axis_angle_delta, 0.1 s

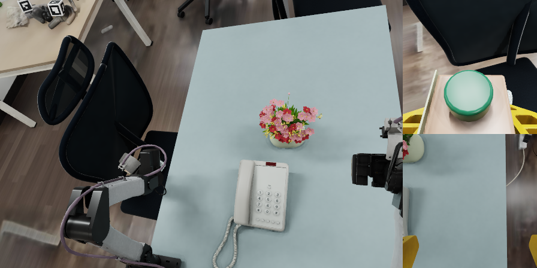R 269 -345 318, 47 2 -88, 1 -100 -2, 94. L 315 458 65, 29 84 -47, 94 -34 -3, 42. Camera 3 -203 974, 43 37 -82, 18 -93 -33

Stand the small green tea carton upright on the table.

right position: 0.0 0.0 0.0
left position: 0.1 -0.4 0.3; rotation: 0.08 -0.33 -0.94 0.7; gripper: 3.5
